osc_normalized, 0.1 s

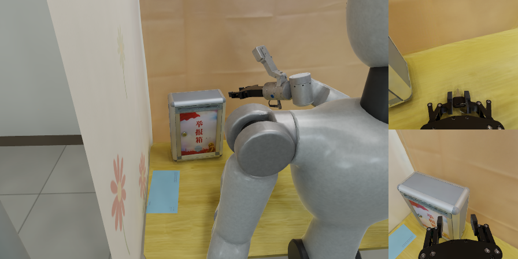R 499 162 335, 73 57 -37, 62 -79 0, 49. L 514 117 23, 86 -18 -48, -21 -98 -1, 21. Camera -440 351 804, 83 -3 -55, -4 -100 0

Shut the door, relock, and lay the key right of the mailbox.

[0.000, 0.000, 0.000, 0.000, 0.000, 0.000, -0.41, 0.001, -0.006, -0.002, -0.005, -0.002, 0.002, 0.74]
